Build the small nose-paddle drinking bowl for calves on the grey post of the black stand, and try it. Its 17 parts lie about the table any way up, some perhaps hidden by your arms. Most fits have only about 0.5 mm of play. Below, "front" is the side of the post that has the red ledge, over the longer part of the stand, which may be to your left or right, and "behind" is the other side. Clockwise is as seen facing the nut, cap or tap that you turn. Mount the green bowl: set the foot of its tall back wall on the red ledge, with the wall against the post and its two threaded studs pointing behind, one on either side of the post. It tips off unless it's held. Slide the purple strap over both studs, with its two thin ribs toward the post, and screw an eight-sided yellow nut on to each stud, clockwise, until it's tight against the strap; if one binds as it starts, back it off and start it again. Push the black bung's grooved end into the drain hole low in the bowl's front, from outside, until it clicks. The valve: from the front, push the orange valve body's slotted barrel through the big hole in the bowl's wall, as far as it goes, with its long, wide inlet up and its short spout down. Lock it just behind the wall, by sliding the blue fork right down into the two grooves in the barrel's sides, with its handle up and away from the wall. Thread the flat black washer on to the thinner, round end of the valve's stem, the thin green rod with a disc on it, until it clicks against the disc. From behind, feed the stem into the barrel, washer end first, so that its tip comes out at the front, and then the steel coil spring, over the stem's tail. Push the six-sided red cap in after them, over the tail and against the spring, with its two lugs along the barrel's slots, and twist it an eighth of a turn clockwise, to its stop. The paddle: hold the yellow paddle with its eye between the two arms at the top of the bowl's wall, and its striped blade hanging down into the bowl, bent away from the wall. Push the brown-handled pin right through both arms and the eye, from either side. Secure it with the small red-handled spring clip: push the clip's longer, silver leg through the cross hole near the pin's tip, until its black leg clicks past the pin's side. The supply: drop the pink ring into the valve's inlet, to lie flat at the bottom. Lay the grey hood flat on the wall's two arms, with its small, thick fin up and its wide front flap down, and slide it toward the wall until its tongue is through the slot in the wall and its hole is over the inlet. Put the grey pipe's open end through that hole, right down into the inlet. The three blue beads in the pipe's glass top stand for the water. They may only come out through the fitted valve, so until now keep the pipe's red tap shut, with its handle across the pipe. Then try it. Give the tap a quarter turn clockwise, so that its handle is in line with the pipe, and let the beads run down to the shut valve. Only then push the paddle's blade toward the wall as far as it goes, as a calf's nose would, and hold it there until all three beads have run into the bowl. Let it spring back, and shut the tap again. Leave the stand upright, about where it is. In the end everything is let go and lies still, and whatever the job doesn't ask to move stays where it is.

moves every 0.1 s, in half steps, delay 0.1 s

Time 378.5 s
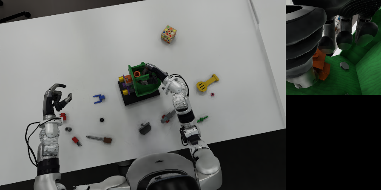C576 R500672314408528473527498404031e553682262 L436663299566541563438483576028e439647216

R496500497
hold
L510518502492504511500
L519536506484508523500
L525550507478510533500
L528558505475510536500
L528558505473510536500
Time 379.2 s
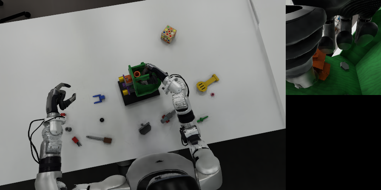C576 R500672314408529473527498404031e553682262 L439668300562555556443482580028e439647217

L528558505473510536500
L528558505473510536500
L526558505473510536500
L526556505475512536500
L524556504475510538500
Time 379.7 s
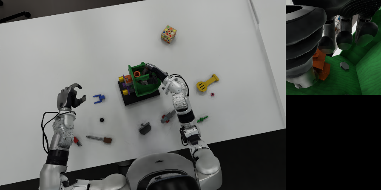C576 R500672314408529473527498404031e553682262 L446680302549578539455484588028e440649222

L526556505475510538500
L526556505475510538500
L524556504475510538500
L524554504475510538500
L514536502483506525500
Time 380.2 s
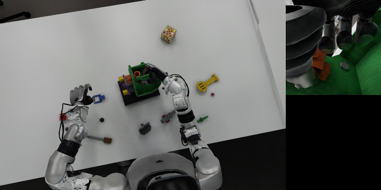C576 R500672314408529473527498404031e553682262 L453692303529594520466491594028e441653230

L510530502486506524500
L512530502486508524500
L517528507488508524500
L508520503491504517500
L504516503493504515500
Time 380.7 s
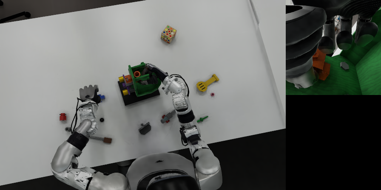C576 R500672314408529473527498404031e553682262 L457699304515599507473497596028e444655237

L507512505494504513500
L511512508494506513500
L509512506494504513500
L507512505496504513500
L507512505496504513500
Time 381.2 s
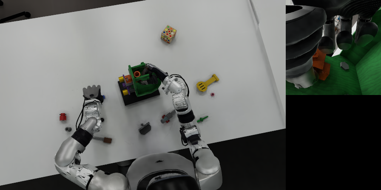C576 R500672314408529473527498404031e553682262 L458703304507600500475501597028e445656240

L507508505496504511500
L505502505499504508500
L503498505
L503496507
L503496507
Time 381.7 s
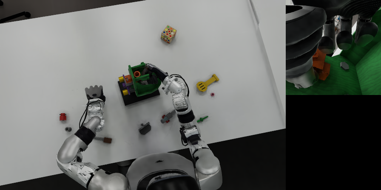C576 R500672314408529473527498404031e553682262 L459705304503600497476503597028e446656242

L505496505
L504498503
L504498503
L502498502
hold
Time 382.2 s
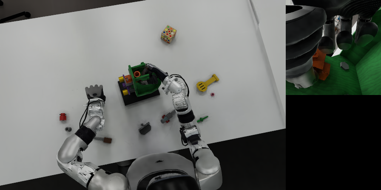C576 R500672314408529473527498404031e553682262 L459704304502600498477502597028e447656242

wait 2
L500516500
L500534502
L498540502
L494536499
L494530497
